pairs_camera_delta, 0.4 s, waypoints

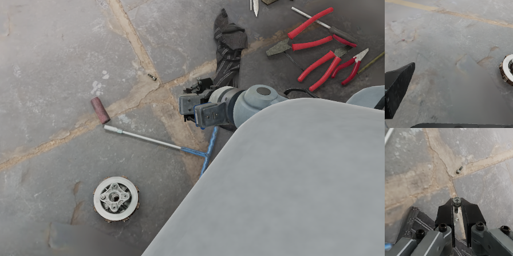R -15 -85 1145, -47 -20 86, -10 -96 -28, 10. L -270 315 913, -56 -38 74, 73 -65 21, 101. Camera 1203, 0 -31 -95

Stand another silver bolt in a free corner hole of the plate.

R: position x=-103 y=+121 z=-39 rotation rx=-15.2 ry=-19.3 rz=+10.1 grip=-10
